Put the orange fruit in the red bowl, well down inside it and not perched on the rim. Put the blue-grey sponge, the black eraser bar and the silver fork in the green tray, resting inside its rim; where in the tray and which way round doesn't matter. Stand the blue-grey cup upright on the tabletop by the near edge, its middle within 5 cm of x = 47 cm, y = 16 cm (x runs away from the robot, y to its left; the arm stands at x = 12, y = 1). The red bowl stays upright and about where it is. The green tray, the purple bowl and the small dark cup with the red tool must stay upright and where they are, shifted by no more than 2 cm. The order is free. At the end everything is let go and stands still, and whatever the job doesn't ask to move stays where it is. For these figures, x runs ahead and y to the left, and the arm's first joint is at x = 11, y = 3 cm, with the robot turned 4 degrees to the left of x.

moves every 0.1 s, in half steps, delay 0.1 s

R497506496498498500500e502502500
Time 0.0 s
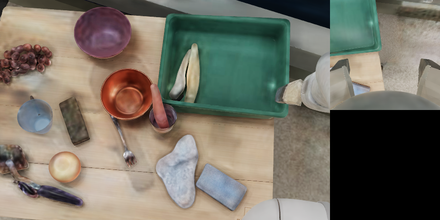C571 R580766343500599514403497523126e547652257

R491522481494494501500e510506498
R482542465490486502500e519512495
R472562444484480503500e529520491
R463574427481474505500e538526487
R455580416479468508500e544532482
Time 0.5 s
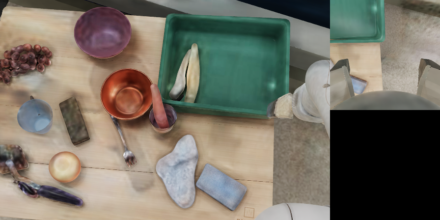C571 R575775335498600506401498510126e551655255

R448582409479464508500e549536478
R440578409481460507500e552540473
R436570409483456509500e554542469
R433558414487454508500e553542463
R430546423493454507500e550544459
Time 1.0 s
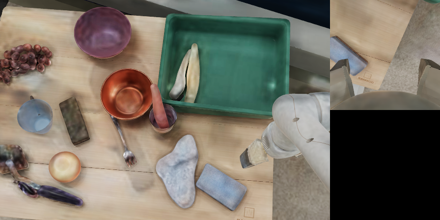C571 R561794313495599487404492473126e563664250

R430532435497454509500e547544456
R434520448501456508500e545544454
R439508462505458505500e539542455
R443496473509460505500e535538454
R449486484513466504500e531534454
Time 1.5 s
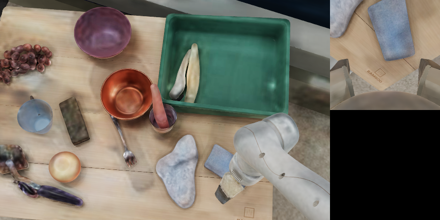C571 R545799302497599486422489438126e573674241

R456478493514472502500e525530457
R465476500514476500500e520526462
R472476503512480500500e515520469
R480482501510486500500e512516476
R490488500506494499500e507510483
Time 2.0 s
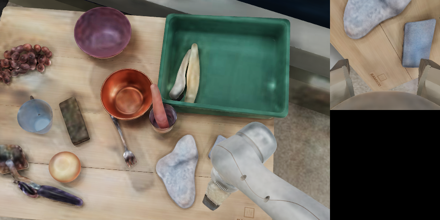C571 R534793301500600498442499418126e578681232

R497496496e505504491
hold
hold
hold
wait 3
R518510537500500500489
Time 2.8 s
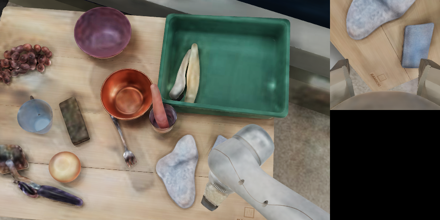C571 R534792301500600500444500417126e579683231

R537520573500498500488
R540548591500498502478
R538572591500500502484
R519572552498500500492
R501560518
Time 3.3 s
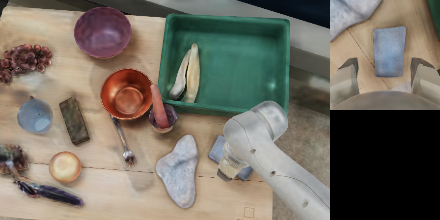C571 R543802318500600501444500417101e579691241

R497534505500500500460
R498516502500500500460
R500504502500500500460
R500504502500498500460
R500502502500498500460
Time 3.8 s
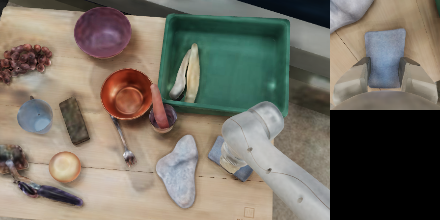C571 R543809320500600500444500417056e579696244

R500500502500500500460
R500478502500500500460
R501454504500500500460
R499426516
R500412526
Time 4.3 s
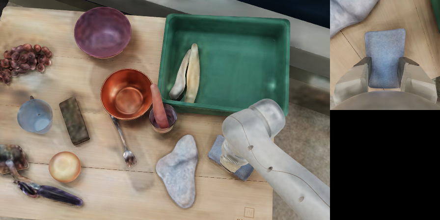C571 R543803320500600499445499417053e578693244

R500424535
R496440539
R496468525
R496488511
R498498502
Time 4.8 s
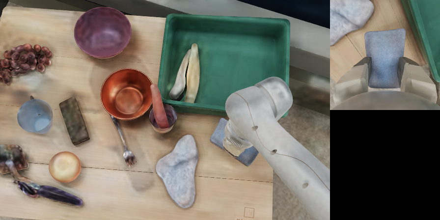C571 R543790326500600500444500417053e575687245

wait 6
R505480532502496500490
R513460565504490497490
R518466605510482496490
R520482629511476496490
R521498636511474494490e451518592
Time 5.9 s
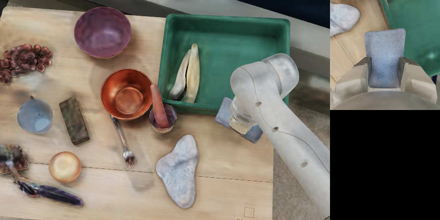C571 R546783338501600504451504413053e572686251

R519504639511472492490e445522594
R518504641511470492490
R515506639511470492490
R516528633509474492490
R516546629507478493490
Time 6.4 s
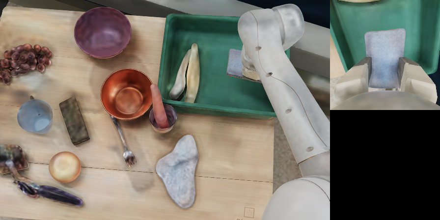C571 R554782374505599515477516404052e559694273

R505584588503486495490
R497612551501492496490
R499598518
R498570502
R500536500
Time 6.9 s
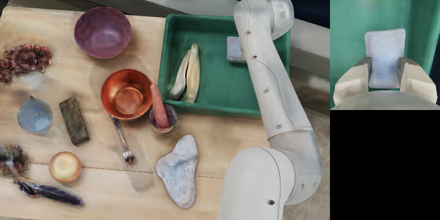C571 R556800394507598520490520403052e547714289

R502518498
R502506500500500500525
R502506500500500500525
R502506500500500500521
R502504500
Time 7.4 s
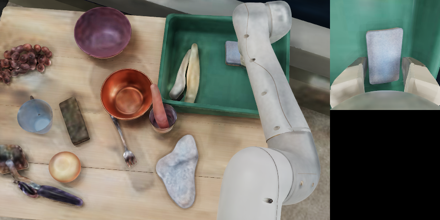C571 R556804394507598520490520403074e546716290

hold
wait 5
R483468493
R463436486
R449398484
R444382479
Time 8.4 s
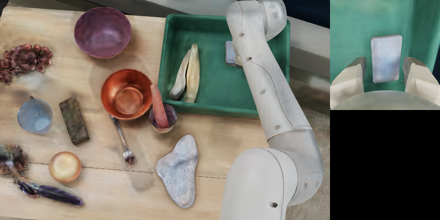C571 R551797392507598519490520403077e547710288

R431382475500502502500
R422390473500506502500
R401416466498506502500
R388436460498506502500
R377464458496508503508e473442494
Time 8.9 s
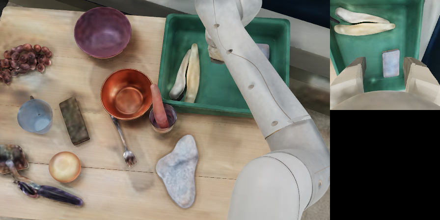C571 R530773384506598517484518403077e546691283

R373482457496508503508e466450502
R373492457496506501510
R369494455494508503506
R366494454494508503510
R366494454494508503507
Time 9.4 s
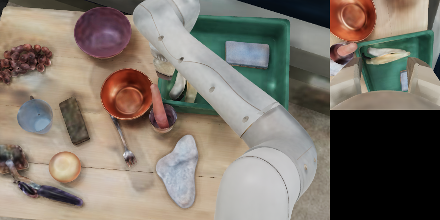C571 R498771373505599513473513405090e538682284

R366496454495508505510
R366496454495508505508e441476520
R368496451494510503511e433474522
R371494455494508501508
R368498453494508501510
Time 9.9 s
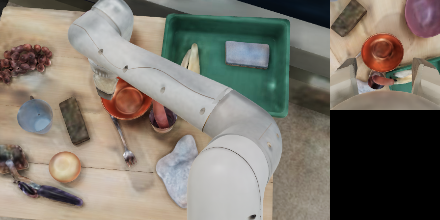C571 R466770361502600507462507408107e524678288

R364498452494508503507
R364498450494506503509
R366498450496506501506e416488518
R368504451496504501507e410488517
R370508453498502500505
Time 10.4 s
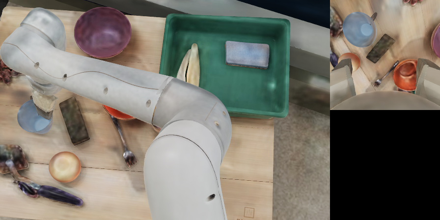C571 R433770349500600502453502412120e507678294

R407526465498502500500
R439544478
R474530490
R493512495
hold
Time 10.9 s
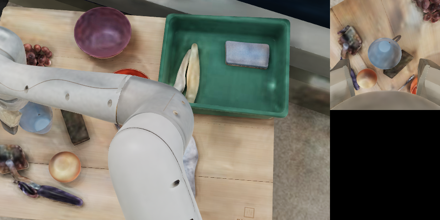C571 R416776343500600500452500413124e494680298

hold
R500540500
R500580498
R503584493
R501566494
R499536496498500500460
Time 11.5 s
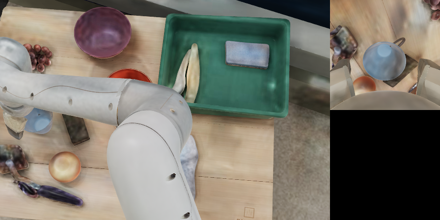C571 R416788343500600501451501413124e494685300

R501518496498500500460
R500506500500500500460
R502502500500500500460
R502502500500500500460
R502502500500500500460
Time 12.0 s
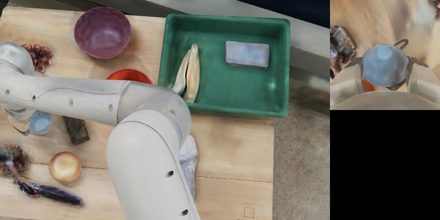C571 R416792343499600500451500413084e493687301

R505470495500500500460
R509438492
R517424483
R528432471
R521460480
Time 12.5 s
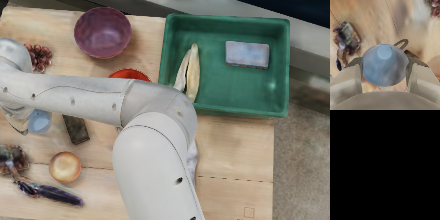C571 R417784341500600500452500413084e496682299

R510482496
R502498498
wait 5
R519472479
R536448459
R564450436502498500490
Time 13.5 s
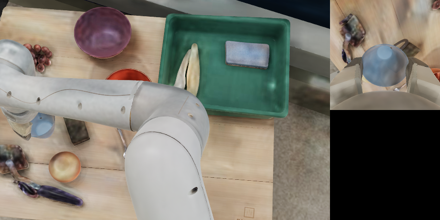C571 R422776335500600500452499412084e503676294

R585466415
R597482404500498500490
R600490406500496500490
R599496404
R597496404502498500490
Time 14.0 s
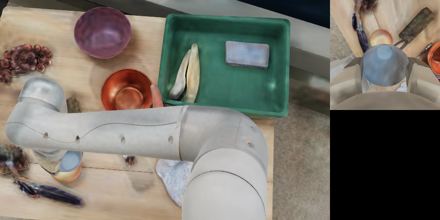C571 R443771311500600499455499411084e523664279

R594516409
R593536413
R567572438500498500490
R541596467
R515584481
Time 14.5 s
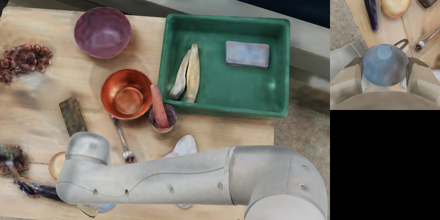C571 R462781291499600501456501410084e538660265

R505560491
R498532498
R500516498
R498508500500500500521
R498506500500500500521
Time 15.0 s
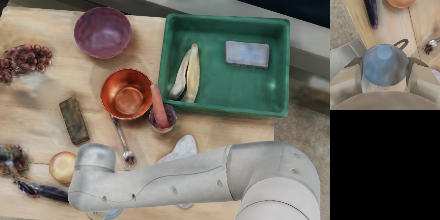C571 R464791290499600500457500410084e538665270

R500504500500498500517
hold
hold
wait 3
R482474513500508500500
R464448528500516500500
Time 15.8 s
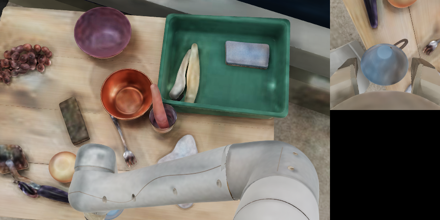C571 R463791290500600500456500410103e537666272

R430450556502548500500
R407470573502576500500
R395488575500582502508
R395498575500584502508
R417508559500558500505
